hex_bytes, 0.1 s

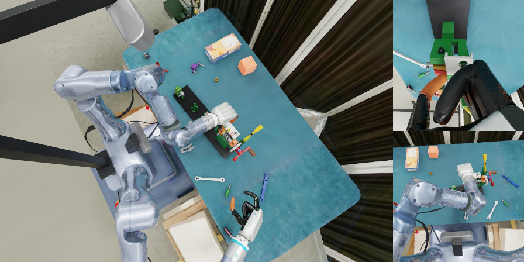R 157 750 -64, -41 0 91, 91 0 41, 40, tips -39 90 119, -59 124 141, -43 77 79, -57 76 66, -73 78 56. L 140 860 236, 31 87 -38, 78 -1 62, 37, tips 14 91 123, 35 129 142, 30 83 80, 44 81 69, 59 84 56. Camera 1051, 0 97 24, 100 0 0

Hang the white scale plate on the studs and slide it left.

8008008008008008009428008008008008008008008008008008008008008008007F48057EF8008008008F9800800800800800800800800800800800800800800800
